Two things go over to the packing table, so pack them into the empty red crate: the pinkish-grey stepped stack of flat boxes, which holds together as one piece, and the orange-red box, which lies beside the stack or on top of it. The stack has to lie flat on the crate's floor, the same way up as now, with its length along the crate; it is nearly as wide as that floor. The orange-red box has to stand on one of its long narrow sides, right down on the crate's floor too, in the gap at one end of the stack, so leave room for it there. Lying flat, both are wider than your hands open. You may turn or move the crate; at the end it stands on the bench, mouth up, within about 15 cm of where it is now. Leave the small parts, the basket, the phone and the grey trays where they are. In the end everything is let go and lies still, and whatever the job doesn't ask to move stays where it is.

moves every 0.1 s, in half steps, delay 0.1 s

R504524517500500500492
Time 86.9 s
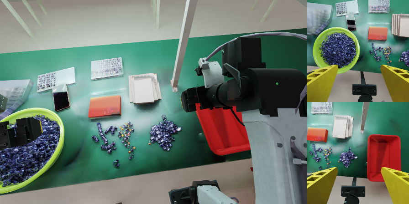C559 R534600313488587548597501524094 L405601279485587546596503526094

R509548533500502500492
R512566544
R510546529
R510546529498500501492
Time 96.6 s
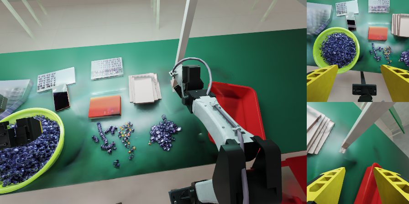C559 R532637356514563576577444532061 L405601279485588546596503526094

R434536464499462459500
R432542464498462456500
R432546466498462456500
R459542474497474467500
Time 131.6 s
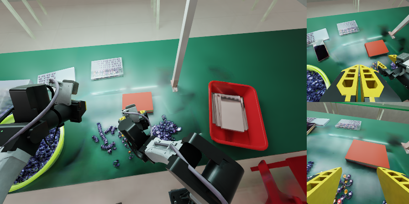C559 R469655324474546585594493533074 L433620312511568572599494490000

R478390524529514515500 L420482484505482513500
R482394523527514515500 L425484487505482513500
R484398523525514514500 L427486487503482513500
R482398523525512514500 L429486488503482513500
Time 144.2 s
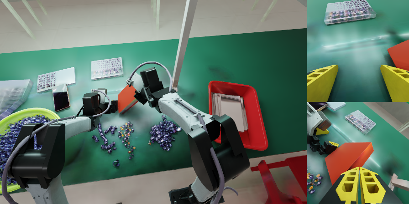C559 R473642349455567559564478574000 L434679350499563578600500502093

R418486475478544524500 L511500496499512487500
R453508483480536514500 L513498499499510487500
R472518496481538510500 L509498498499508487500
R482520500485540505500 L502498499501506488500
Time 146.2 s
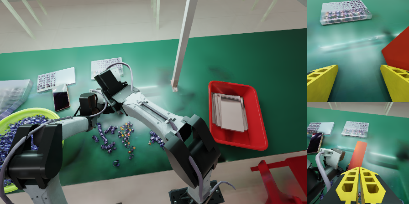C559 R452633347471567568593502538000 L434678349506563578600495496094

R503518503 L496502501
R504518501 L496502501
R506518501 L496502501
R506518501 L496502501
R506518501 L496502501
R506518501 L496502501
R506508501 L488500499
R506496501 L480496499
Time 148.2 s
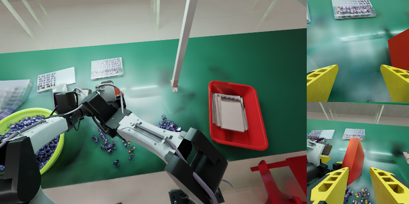C559 R450632334478553582596498527044 L423667338513571569599486496094

R523484479527520508515 L440344511530500519500
R522482483519516506507 L443350524534500520500
R528478492512512501500 L457366535534500520500
R530488495512514501500 L458370529530500519500
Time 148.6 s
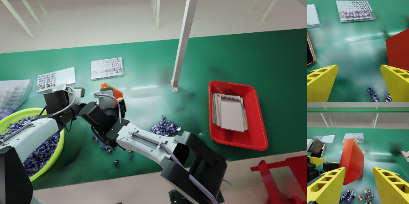C559 R449632331480544588598500522059 L419660334513572569599486496094

R528490494512512501500 L457374527531498517500
R526490494510510500514 L457368537535498518500
R524496493510510500514 L453358534536498521500
R522502493512512501506 L452360528534500520500
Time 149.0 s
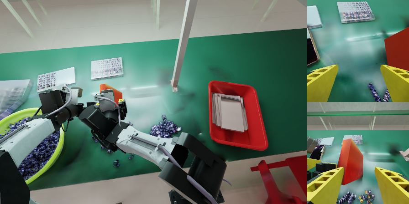C559 R450632330482540590598501519069 L417658332514572568599486495094

R522500495509510498500 L454364530534498520500
R522504495509510496500 L454362532534498520500
R523506497509510496500 L458366529532498520500
R524510495507510496500 L457368527532498522500
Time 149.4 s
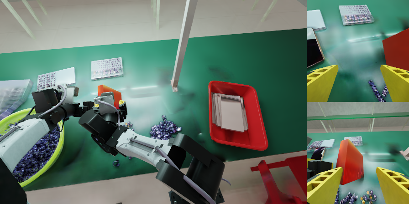C559 R449633328483536592598503517072 L415654331514572568599486494094

R523512497506510493500 L456368529534498522500
R525512498506510493500 L458370529534498522500
R527514498506510493500 L459372527532498520500
R529516498506510493500 L459374527532498520500
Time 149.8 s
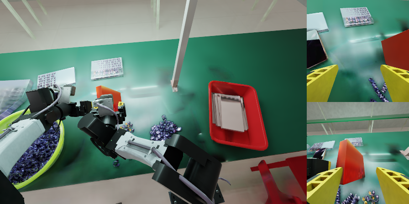C559 R449633327483533593599504516072 L413651330514571569599486494094

R529518500506510493500 L459372527532498522500
R529516500504510491500 L460376530532498522500
R530516503503510488500 L464382531532498522500
R532514505501510488500 L466386531532496522500
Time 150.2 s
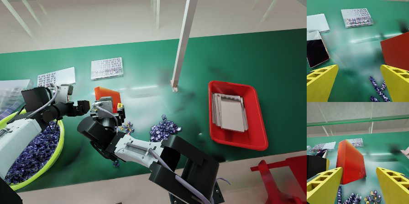C559 R448634325483530594599506516072 L412649329515571569599486493094

R534514506500510490500 L467390529532496522500
R534512506500508490500 L467390529532496522500
R533512508500508490500 L467392529530496521500
R532512505501508488500 L469404528527496518500
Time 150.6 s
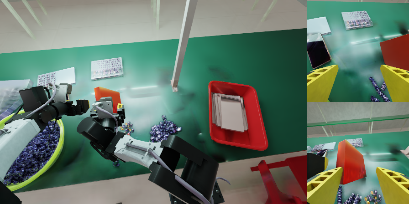C559 R448634325484530594599506515072 L411645330514569571599488492094

R532512505500508490500 L475436519519496515500
R531512507500508490500 L486474509508496508500
R529512507500508490500 L491502502
R530512505500508490500 L496506501
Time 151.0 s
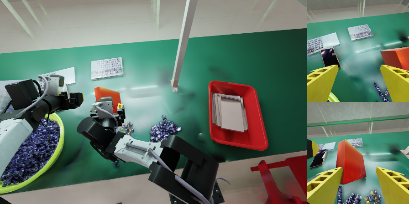C559 R448634325484530594599506515072 L408635333508561579600496493094

R527512506500506490500 L500504502
R525512506500506490500 L500504502
R525512506498504489500 L500504502
R525512506498504489500 L501504502
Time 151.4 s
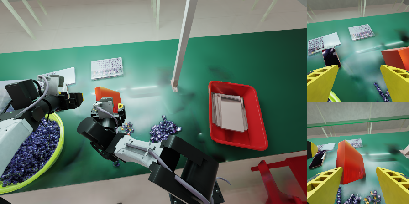C559 R449633325485529594599506514072 L408635333507561579600497493094

R523512505498504489500 L501504502
R525512506498504489500 L502504500
R525512506498504489500 L502504500
R523512505498504489500 L502504500
R523512505498504489500 L502504500
R523512505498504489500 L502504500
R523512505498504489500
R531508517496504489500 L500504500
R538506529494504488500 L500504500
R546504541491504488500 L502504500
R546504548489502487500
R539510546489500487500
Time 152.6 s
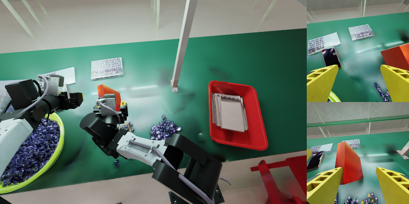C559 R453632329488530595599506510072 L408635333507561579600497493094

R530516540486494489500
R519518531486490489500
R513522525484486488500
R497522512486482491500
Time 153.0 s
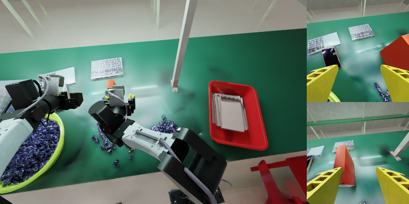C559 R461631338496533594600504503072 L408635333507562578600497493094

R490522506485480493500
R483520502487478493500
R481520502487478493500
R482520498487478493500
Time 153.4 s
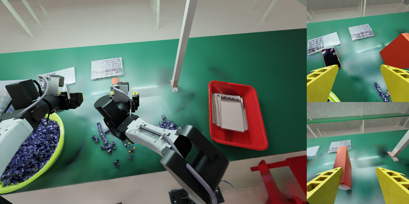C559 R464632342498535594600503502072 L408635333507562578600497493094

R482520498487478493500
R486520499487480493500
R489522502488480491500
R491522504488482491500
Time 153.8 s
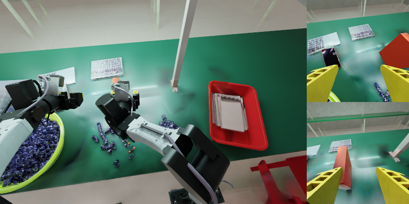C559 R464632342495537593600503504072 L408635333507562578600497493094

R491522502490484491500
R491522502489486493500
R492522500491486494500
R492522500491486494500
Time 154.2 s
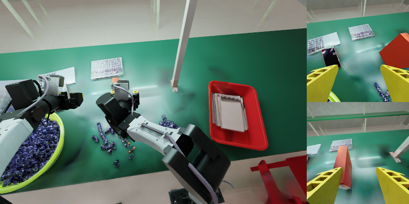C559 R464632343494537593600503505072 L408635333507562578600497493094

R494522501491486494500
R494522501491486494500
R494524501491488494500
R494524501491488494500
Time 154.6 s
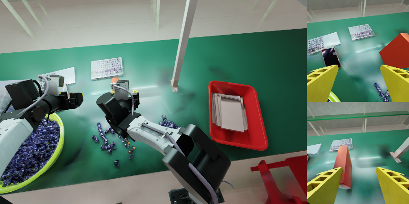C559 R464632343493538592600503506072 L408635333507562578600497493094

R494522501491488494500
R494522501491488494500
R494522501491488494500
R494522501491488494500
R494522501491488494500
R492512500491488494500
R492502500491488494500
R492484500491488494500
R490468500493488496500
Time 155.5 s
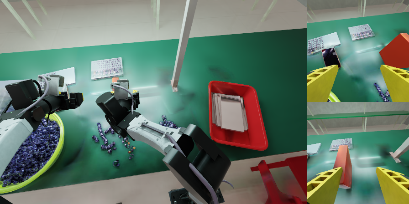C559 R464632343494539592600501506072 L408635333507562578600496493094

R488452499496488499500
R486434499500490502500
R484436496503490505500
R481438496506490510500
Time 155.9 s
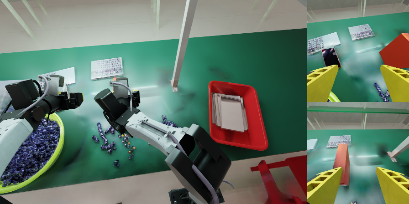C559 R464632343496545589600495507072 L408635333507562578600496493094

R467442474507488512500
R456442451509488512500
R444444430511488513500
R441450419511490515500
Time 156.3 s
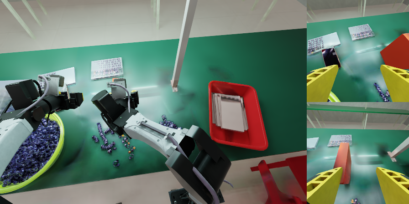C559 R461631340494545589599494509072 L408635333507562578600496493094

R458466433513494515500
R473478449514496518500
R489492469514498518500
R498502481511498513500
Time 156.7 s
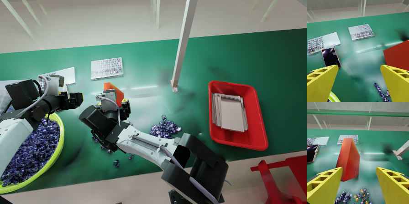C559 R453632329489540591599497514072 L408635333507562578600496493094

R503510488508496508500
R504508491505496503500
R504516491
R504522491501494496500
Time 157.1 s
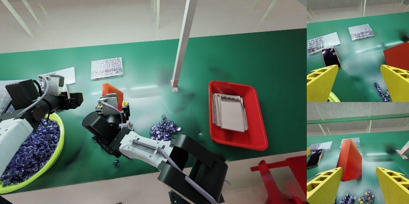C559 R453632328486533593599505513072 L408635333507562578600496493094

R504526491501494494500
R504532491500494492500
R504536493500494490500
R504540493499494487500
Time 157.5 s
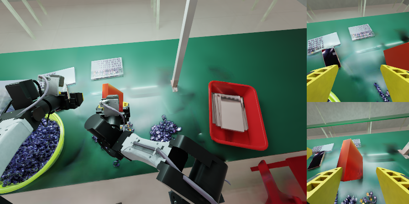C559 R453633327484529594599509514072 L408635333507562578600496493094

R504546493499494485500
R504542493497494485500
R506542493496494483500
R508540494494496480500
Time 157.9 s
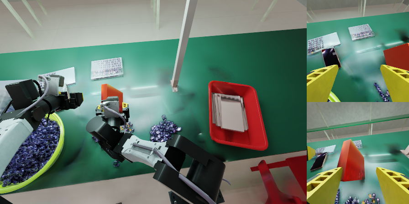C559 R453633327482526595598511515072 L408635333507562578600496493094

R508540494494496480500
R508540494494496482500
R510540494494496482500
R510540494494496482500
R510540494494496482500
R510540494494496482500
R510540494494496482500
R510540494494496482500
R510540494494496482500
R510540494494496482500
R510540494494496482500
R500500500500500500500
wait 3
R506504510497500495500
R513506522496500493500
R518504531494500492500
R524506540492502490500
